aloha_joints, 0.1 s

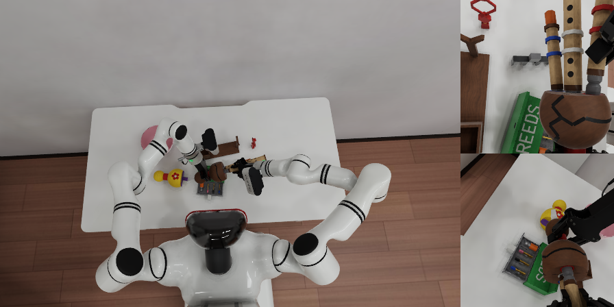R joints 47 61 -150 -109 -96 -28 124, 319 -66 198, 23 58 -78, 85 26 45, 16. L joints -70 -101 120 46 -84 -89 42, 314 47 146, -26 -24 -94, -95 -13 29, 30. Camera 42 -31 1300, 30 -2 -95, -6 -100 0
[-1.217, -1.764, 2.092, 0.805, -1.471, -1.550, 0.741, 0.48, 0.828, 1.064, -2.609, -1.906, -1.670, -0.482, 2.165, 0.26]

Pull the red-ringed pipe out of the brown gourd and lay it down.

[-1.217, -1.763, 2.093, 0.808, -1.469, -1.553, 0.736, 0.00, 0.794, 1.009, -2.586, -1.892, -1.537, -0.485, 2.027, 0.00]
